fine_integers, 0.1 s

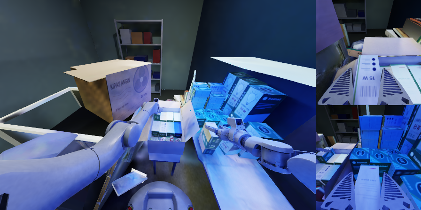R 480 -366 221, 83 -1 -56, -1 -100 0, 90. L 813 32 98, 74 -7 -67, -10 -100 0, 91. Base. Camera 51 25 716, 81 0 -58, 0 -100 0
47972,-36611,22128,27718,-229,14739,8995,81337,3234,9822,28342,-1430,12619,9115,0,0,0

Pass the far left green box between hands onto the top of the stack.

47804,-36639,22909,27733,-250,14718,9188,81120,2339,9763,28262,-1300,12542,8553,-2,0,-6
